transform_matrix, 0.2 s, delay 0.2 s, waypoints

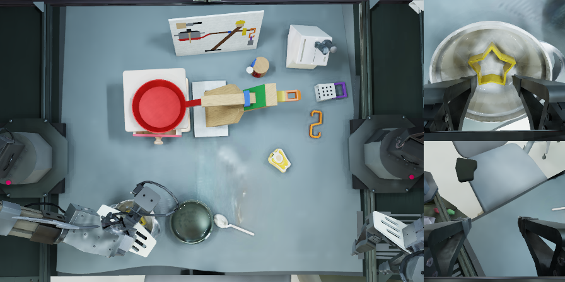R -225 -335 180, -64 39 -67, 53 85 0, 60. L -180 203 29, -8 4 -100, -57 -82 1, 47. Camera 0 2 848, 5 -1 -100, -1 -100 1
right matrix: -0.565 0.527 -0.635 -0.225 0.353 0.850 0.392 -0.335 0.746 -0.003 -0.666 0.180; gripper: 0.060
left matrix: 0.816 -0.573 -0.079 -0.180 -0.571 -0.820 0.043 0.203 -0.089 0.010 -0.996 0.029; gripper: 0.047

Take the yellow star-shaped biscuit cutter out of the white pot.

right matrix: -0.568 0.527 -0.632 -0.226 0.344 0.850 0.400 -0.334 0.748 0.009 -0.664 0.184; gripper: 0.061
left matrix: 0.808 -0.583 -0.081 -0.182 -0.582 -0.812 0.039 0.205 -0.088 0.016 -0.996 0.019; gripper: 0.048
